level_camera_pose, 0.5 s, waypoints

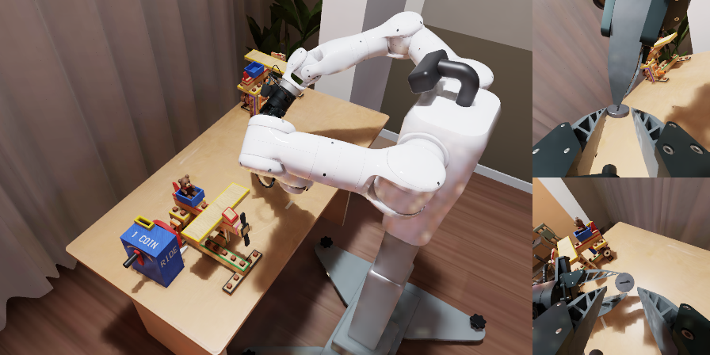R -26 818 1027, -59 67 -45, -28 34 90, 48. L -42 842 1004, -50 21 84, 78 52 34, 35. Camera 1036, 0 71 70, 100 0 0
R493705507441567455472534590048 L490710501450521584578552534035

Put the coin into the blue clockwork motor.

R514703529447583481498521598049 L476694484450521584578553533000
